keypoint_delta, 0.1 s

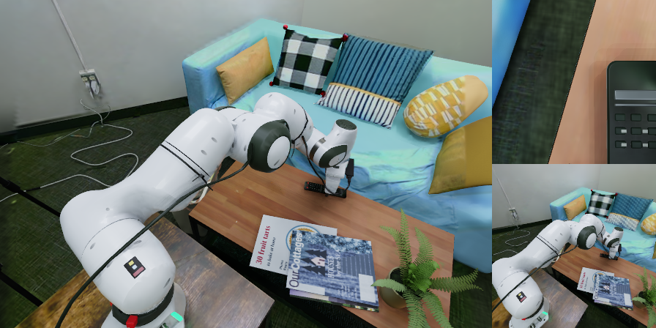R 335 866 674, 3 100 -2, -29 -1 -96, 66. Camera 887, -1 73 69, 100 1 0

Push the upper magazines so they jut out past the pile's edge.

R500497497495500508491501500
